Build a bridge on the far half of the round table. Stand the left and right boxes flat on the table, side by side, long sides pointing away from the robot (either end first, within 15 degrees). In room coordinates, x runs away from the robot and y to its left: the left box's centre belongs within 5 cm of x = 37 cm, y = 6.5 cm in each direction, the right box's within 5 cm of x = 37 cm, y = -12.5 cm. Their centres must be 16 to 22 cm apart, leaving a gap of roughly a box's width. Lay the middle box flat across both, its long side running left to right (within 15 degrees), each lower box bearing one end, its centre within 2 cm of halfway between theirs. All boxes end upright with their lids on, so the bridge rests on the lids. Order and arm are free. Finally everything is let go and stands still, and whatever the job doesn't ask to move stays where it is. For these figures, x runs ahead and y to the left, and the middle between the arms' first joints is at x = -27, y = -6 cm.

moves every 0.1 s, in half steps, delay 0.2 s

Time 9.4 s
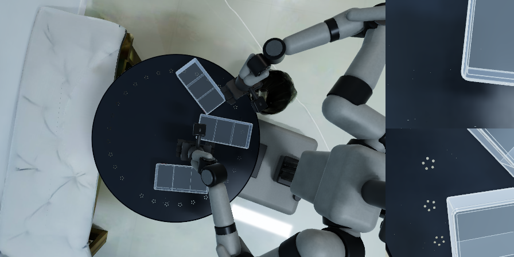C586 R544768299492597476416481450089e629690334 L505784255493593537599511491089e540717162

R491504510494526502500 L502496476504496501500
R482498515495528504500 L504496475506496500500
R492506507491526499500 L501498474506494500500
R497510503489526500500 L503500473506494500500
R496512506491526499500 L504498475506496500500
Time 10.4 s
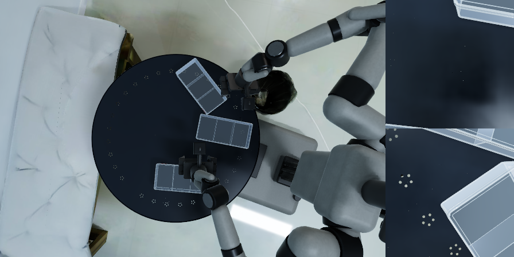C586 R540772300479592466403477497089e630686333 L507783240493590543600508500089e547714147

R498512505491526499500 L503500473504496501500e509472473
R498514505491526499500 L503500473504496501500e506468476
R499514504490526497500 L501498474505496502500
R499514504490528497500e495496498 L498496471505496502500
R498514505491528499500e494494496 L501498474506496500500
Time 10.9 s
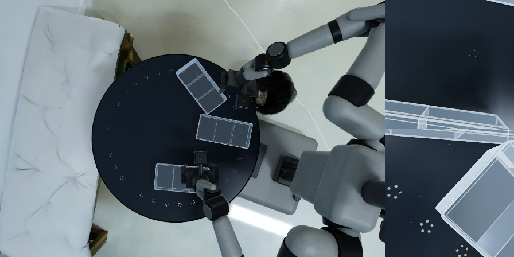C586 R539774301473590465404478518089e630686333 L508783234492589546600506504089e550710142

R486502507492526503500 L503500473504494501500
R472492512494526506500 L503500473504494501500e505462483
R490506508492526501500 L504498477506496500500e503458486
R495510504491526499500 L498498471504496501500
R497514503490526497500 L487496469503494503500
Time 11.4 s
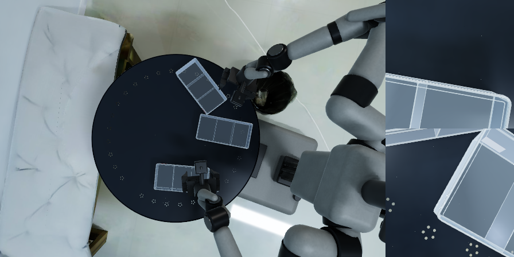C586 R538777302464587465412481543089e629686333 L511783227493587549600503509089e553703137

R497514503491526499500 L494500470505494502500
R497514503491526499500 L501504472504494501500
R499514503490528497500 L502504470504494501500
R499514503490526497500 L499500473504494501500e504464494
R501514502491524499500 L499500473504496501500e503464497
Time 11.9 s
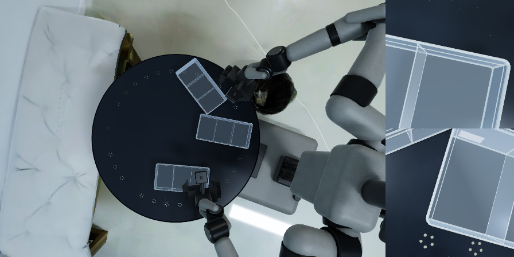C586 R536779303457584468424485563089e629688333 L510783220491585552599503513089e554695133

R499516503491524499500 L495500474503496501500
R501514502493522498500 L487494477504496505500
R501512502493518498500e490500497 L493496481503496503500
R502512499493516498500e490498497 L496500482503496501500
R489502506496516501500 L496502484
